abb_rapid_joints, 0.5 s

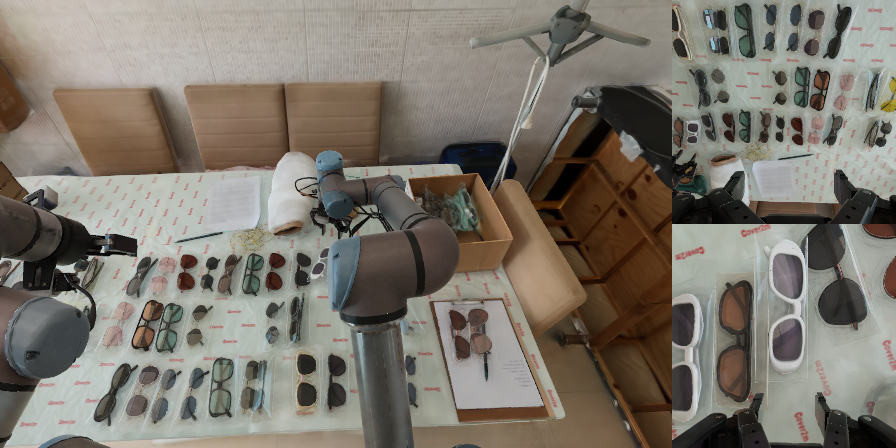R joints 98 -46 71 -114 -90 30, 720 -67 54, -1 0 -100, 36 93 -1, 53. L joints 72 -127 111 -101 -82 -16, 365 361 439, 48 -2 -87, -1 100 -3, 88. Camera -70 -62 989, 66 -2 -75, -4 -100 -1
T_ROB_R: MoveAbsJ [98.0,-46.4,71.3,-114.1,-89.7,29.6], vmax, fine, tool0;
T_ROB_R: g_MoveTo 52.8;
T_ROB_L: MoveAbsJ [72.4,-127.4,111.3,-101.4,-82.4,-15.8], vmax, fine, tool0;
T_ROB_L: g_MoveTo 87.6;

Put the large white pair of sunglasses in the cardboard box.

T_ROB_R: MoveAbsJ [98.4,-45.6,75.7,-119.6,-89.8,30.1], vmax, fine, tool0;
T_ROB_R: g_MoveTo 53.1;
